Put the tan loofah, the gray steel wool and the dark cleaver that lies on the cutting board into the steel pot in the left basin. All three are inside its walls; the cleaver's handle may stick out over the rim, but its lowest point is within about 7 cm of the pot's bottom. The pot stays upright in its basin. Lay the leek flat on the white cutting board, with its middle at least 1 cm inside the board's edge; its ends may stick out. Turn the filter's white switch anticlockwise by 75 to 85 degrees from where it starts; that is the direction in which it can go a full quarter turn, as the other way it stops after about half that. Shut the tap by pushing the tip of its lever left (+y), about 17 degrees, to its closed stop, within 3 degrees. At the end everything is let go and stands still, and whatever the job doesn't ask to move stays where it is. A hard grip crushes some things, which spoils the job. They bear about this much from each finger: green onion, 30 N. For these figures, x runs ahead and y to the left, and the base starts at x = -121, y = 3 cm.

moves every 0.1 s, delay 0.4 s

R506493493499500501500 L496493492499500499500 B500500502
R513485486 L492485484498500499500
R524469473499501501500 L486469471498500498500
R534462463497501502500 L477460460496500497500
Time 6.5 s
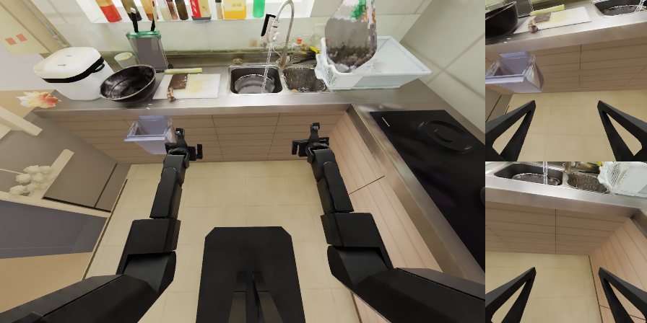C560 R574627352508553584599487499099e580606234 L437628350490552585599514502099e432605232

R539452460499501501500 L472451455497500499500
R539449459499501501500 L473447456498500499500
R537449459499501501500 L476446455498501498500
R537449459499501501500 L475447455497501499500
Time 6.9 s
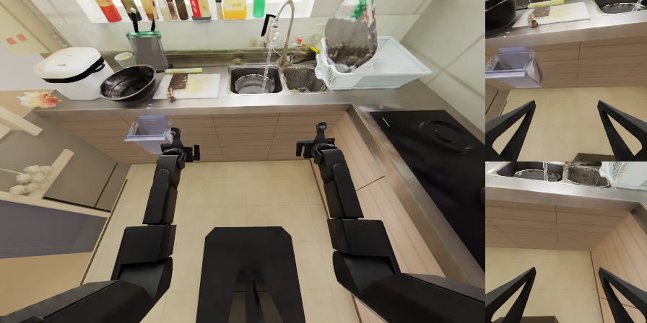C560 R577622344504559581600491501099e583605229 L435623343493558581600509501099e430605227

R535451459498501501500 L475449455497501500500
R536452460498501500500 L476450457498500500500
R531459465499501500500 L480457461498500500500
R528464470499502499500 L483463467498500500500
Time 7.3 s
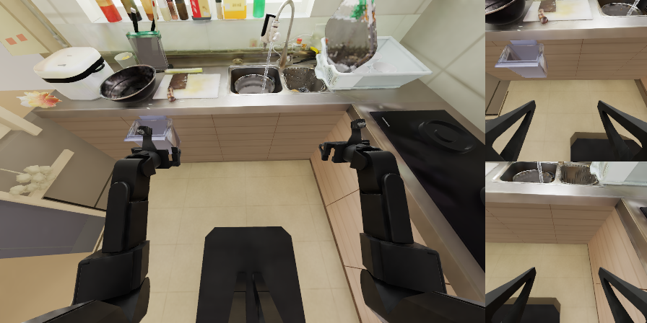C560 R589608330502563577600496501099e593601218 L426609328497564577600504501099e422602216

R518475478 L488473475e472476482
R515480484500501499500e525478484 L490479481499501502500e471474483
R507490491e520482489 L496490487498502503500
R506495495499500497500 L499494495
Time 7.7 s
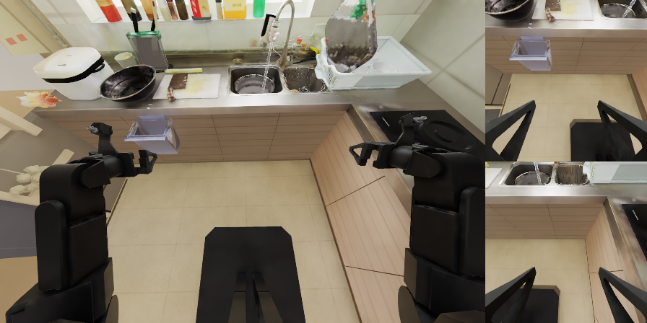C560 R602590313499568574600501501099e605593208 L417591310501570572600499500099e411594206

R501497500 L502498497
R500498500 L503499497
R500498500 L502500497
R500498500 L502499497
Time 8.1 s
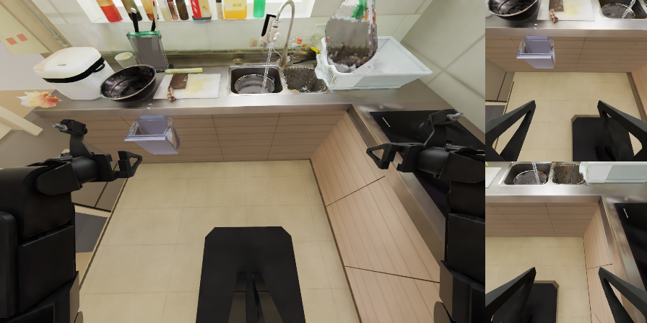C560 R607585308500569572600500500099e612587203 L413584305500571571600499500099e402587202

R500498500 L501501497
L501500498
hold
hold
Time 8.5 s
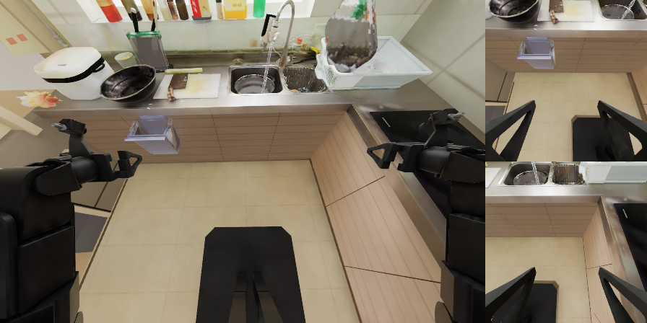C560 R607584308500569572600500500099e612587203 L413584305500570571600500500099e402587202

B505500500
B510501500
B515501500
B519501500
B520501500
B521501500
